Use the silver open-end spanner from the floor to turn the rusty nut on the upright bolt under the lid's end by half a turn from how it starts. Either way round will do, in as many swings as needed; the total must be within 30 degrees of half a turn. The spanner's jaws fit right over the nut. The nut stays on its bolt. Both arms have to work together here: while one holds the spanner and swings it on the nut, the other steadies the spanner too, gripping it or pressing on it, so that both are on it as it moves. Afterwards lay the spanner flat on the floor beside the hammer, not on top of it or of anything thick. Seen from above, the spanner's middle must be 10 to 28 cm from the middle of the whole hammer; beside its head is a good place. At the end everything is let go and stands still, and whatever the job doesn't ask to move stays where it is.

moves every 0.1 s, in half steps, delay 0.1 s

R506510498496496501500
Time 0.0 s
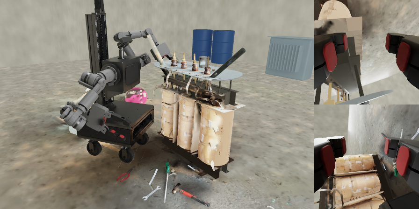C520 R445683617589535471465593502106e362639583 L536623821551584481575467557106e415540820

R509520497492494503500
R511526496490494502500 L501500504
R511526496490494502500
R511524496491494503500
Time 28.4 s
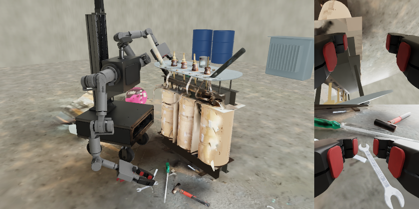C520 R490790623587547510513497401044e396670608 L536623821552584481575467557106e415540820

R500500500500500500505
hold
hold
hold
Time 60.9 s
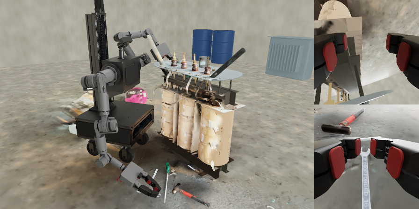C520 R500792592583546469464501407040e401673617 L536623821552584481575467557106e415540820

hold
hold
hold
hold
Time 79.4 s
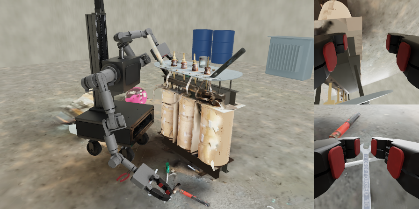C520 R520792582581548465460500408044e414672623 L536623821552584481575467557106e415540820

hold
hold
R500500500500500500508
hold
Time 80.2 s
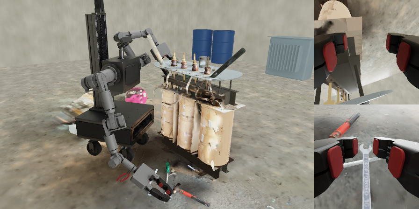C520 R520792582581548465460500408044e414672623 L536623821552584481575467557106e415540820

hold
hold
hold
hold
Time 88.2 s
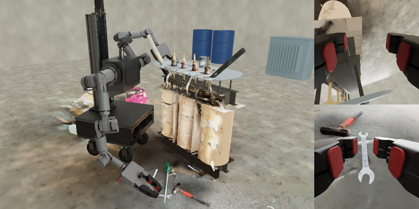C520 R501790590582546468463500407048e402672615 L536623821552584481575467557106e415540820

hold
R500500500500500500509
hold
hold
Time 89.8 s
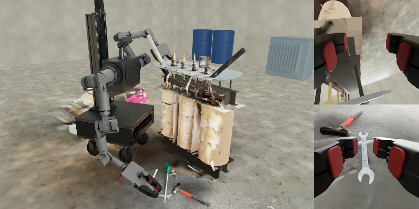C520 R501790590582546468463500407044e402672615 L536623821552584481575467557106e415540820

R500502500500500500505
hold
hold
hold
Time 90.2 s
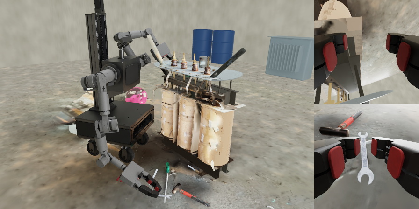C520 R501790590582546467463500407043e402672615 L536623821552584481575467557106e415540820

hold
hold
hold
hold
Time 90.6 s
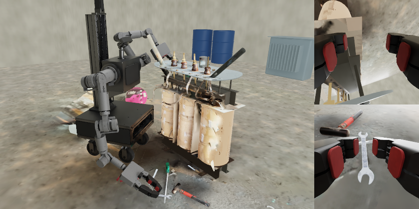C520 R501790590583546468463500407047e402672615 L536623821552584481575467557106e415540820

hold
hold
hold
hold
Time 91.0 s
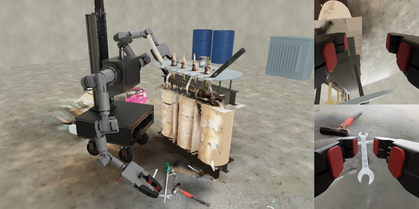C520 R501790590583546468463500407047e402672615 L536623821552584481575467557106e415540820

hold
R500500500500500500507
hold
hold
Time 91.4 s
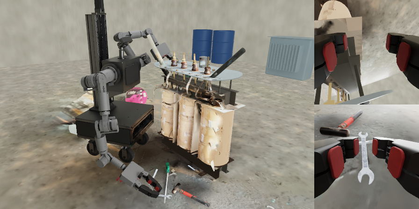C520 R501790590583546468463500407042e402672615 L536623821552584481575467557106e415540820

R500500500500500500508
hold
hold
R500500500500500500508
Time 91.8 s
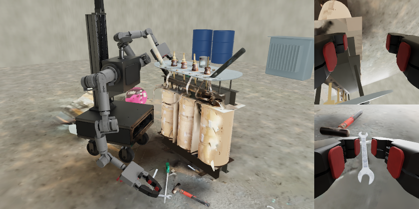C520 R501790590583546468463500407044e402672615 L536623821552584481575467557106e415540820

R499500503500494500495
R498502507500490500500
R498504505500490500507
R498504505500490500495
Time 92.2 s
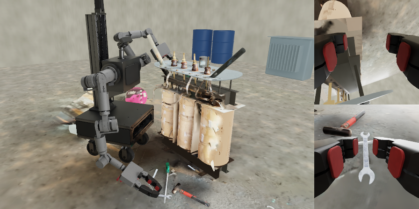C520 R501790591584546471467501405044e402672614 L536623821552584481575467557106e415540820

R499506503
R501506502500498500507
R499506503
R499506503
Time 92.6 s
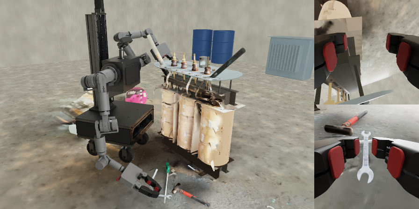C520 R501791591585546474471501404038e402673616 L536623821552584481575467557106e415540820

R500504500500500500509
R500504500
R500504500
R499506503500500500509
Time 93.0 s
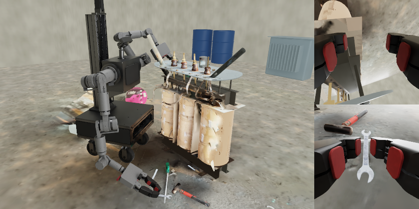C520 R501792591585546474471501404040e402673618 L536623821552584481575467557106e415540820

R500506500
R501506502
R500504500500500500507
R498504501
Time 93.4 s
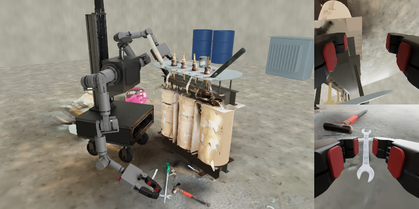C520 R501793591585546474470501404045e402675621 L536623821552584481575467557106e415540820

R498504501
R499502503500500500508
Re501498491
Re502496489
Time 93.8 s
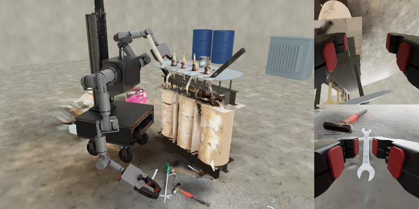C520 R501794591585546474471501404039e402675623 L536623821552584481575467557106e415540820

R499500498498500501507e502496489
hold
hold
R500500500500500500507
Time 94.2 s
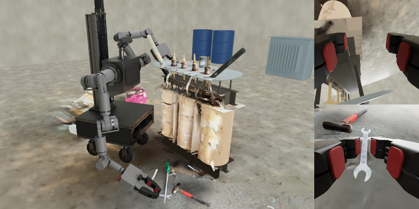C520 R501794591585546474471500404041e402675622 L536623821552584481575467557106e415540820

hold
hold
R501500502500500500508
hold
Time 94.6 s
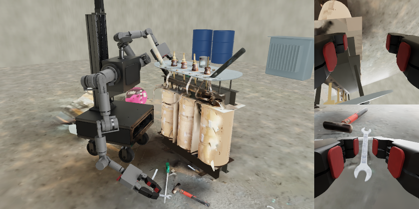C520 R501794591585546474471500404045e402675622 L536623821552584481575467557106e415540820

hold
R500502500501500502506
R500502500
hold
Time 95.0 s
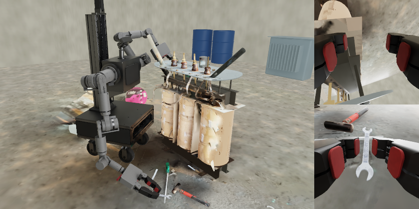C520 R501794592585546474471500404041e402675621 L536623821552584481575467557106e415540820

hold
hold
hold
R500500500500500500509
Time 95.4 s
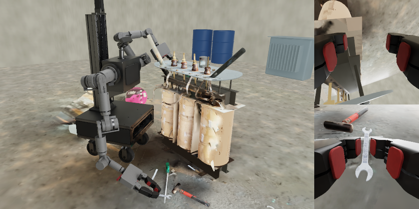C520 R501794592585546474471500404039e402675621 L536623821552584481575467557106e415540820

hold
hold
R500502500500500500507
R500500500
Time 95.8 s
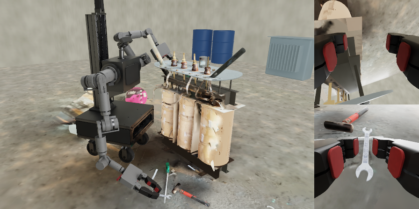C520 R501794592585546474471500404045e402675621 L536623821552584481575467557106e415540820

hold
R500500500500500500507
hold
hold
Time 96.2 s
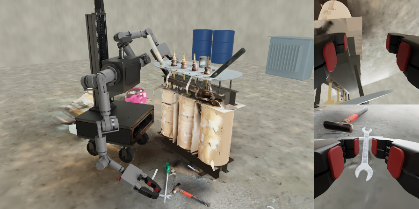C520 R501794591585546474471500404038e402675621 L536623821552584481575467557106e415540820

R498500501500500500508
hold
hold
R500500500500500500506
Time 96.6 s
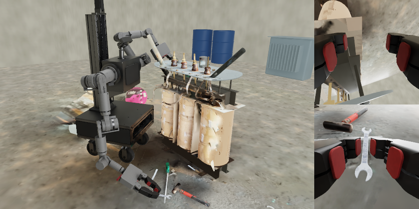C520 R501794591585546474471500404039e402675621 L536623821552584481575467557106e415540820

R500502500
hold
R498502501500500500505
hold
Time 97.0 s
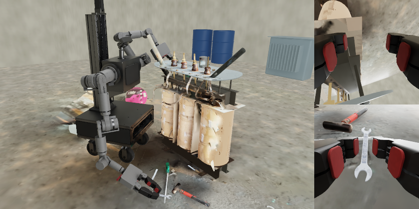C520 R501794591585546474470500404044e402675622 L536623821552584481575467557106e415540820

hold
hold
hold
hold
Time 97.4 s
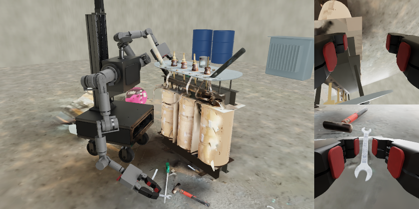C520 R501794591585546474470500404043e402675622 L536623821552584481575467557106e415540820

hold
hold
hold
hold
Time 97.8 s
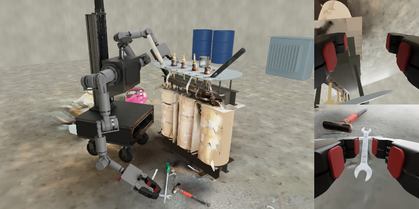C520 R501794591585546474470500405042e402675622 L536623821552584481575467557106e415540820

hold
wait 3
R500502500
hold
Re504496488
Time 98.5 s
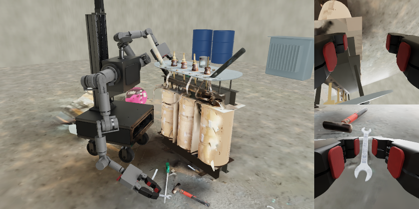C520 R501794591585546474470500405042e402675623 L536623821552584481575467557106e415540820

Re505496485
Re505494490
hold
hold
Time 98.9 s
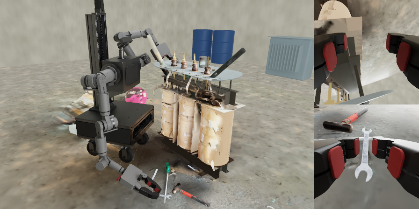C520 R501794591585546474471500404042e402675622 L536623821552584481575467557106e415540820

hold
hold
R500500500501500502495e509496490
R498502501501500502495e509496490
R501500502500500500495
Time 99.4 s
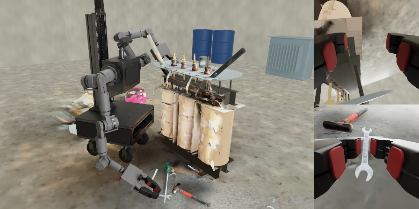C520 R501794591585546474471500404035e403675621 L536623821552584481575467557106e415540820

R498504501500500500495
R500502500500500500495
R498502501501500502495e504498494
R498502501501500502495
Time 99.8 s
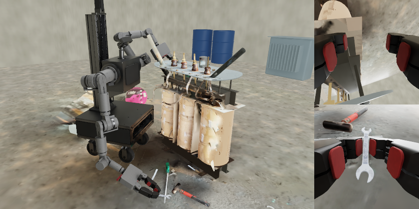C520 R501794591585547474471500404022e403675621 L536623821552584481575467557106e415540820

R501500502500500500495
R500502500500500500495
R501498502500500500495
R500500500500500500500
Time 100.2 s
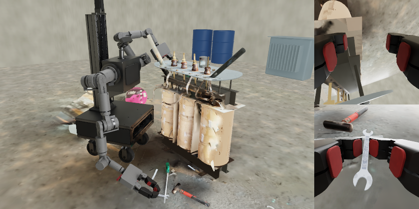C520 R500794591584547474471500404006e403675621 L536623821552584481575467557106e415540820

R500500500
R499502503500500500505
R497502503501500502505
R500500500500500500505
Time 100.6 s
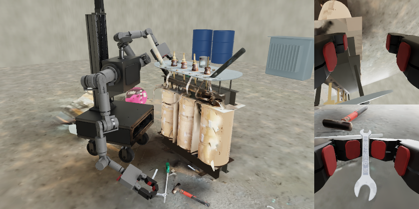C520 R500795592584547474471500404002e402675621 L536623821552584481575467557106e415540820

R503498497
hold
Re506496494
R500500500500500500505e507496491
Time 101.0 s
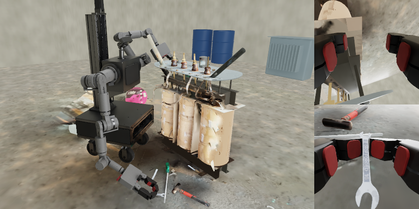C520 R500795592584547474471500404002e403675621 L536623821552584481575467557106e415540820

R501498497
hold
hold
hold
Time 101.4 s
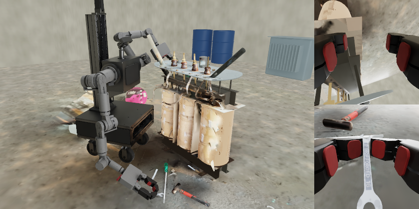C520 R500795591584547474471500404003e403675621 L536623821552584481575467557106e415540820

R499500503
R498502505
hold
hold
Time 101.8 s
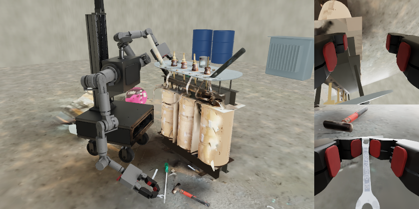C520 R501794592585547474471500404003e404675620 L536623821552584481575467557106e415540820

hold
hold
hold
hold
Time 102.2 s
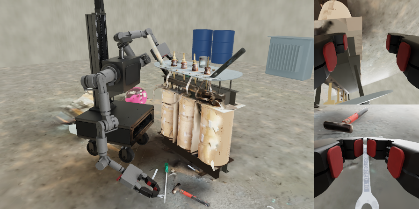C520 R501794591585546474471500404003e404675620 L536623821552584481575467557106e415540820

hold
hold
hold
hold
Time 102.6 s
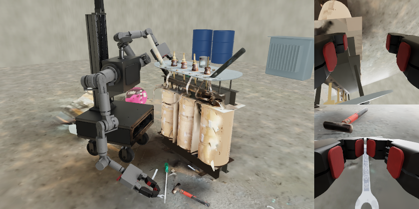C520 R501794591585546474471500404003e404675620 L536623821552584481575467557106e415540820

hold
hold
hold
hold
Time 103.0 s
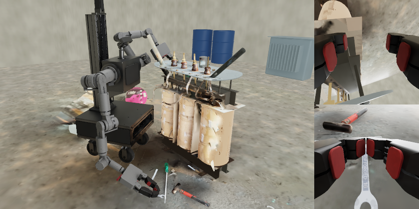C520 R501793591585546474470500404004e404675620 L536623821552584481575467557106e415540820

hold
hold
hold
hold
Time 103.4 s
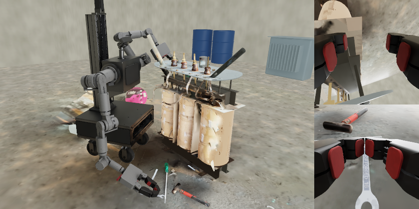C520 R501794591585546474471500404003e404675620 L536623821552584481575467557106e415540820

hold
hold
hold
hold
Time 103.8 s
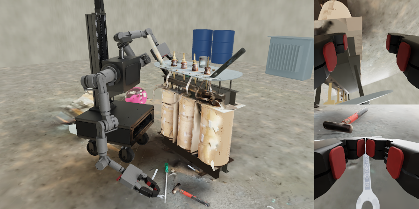C520 R501793591585546474471500404003e404675620 L536623821552584481575467557106e415540820

hold
hold
R493506509
R493506509
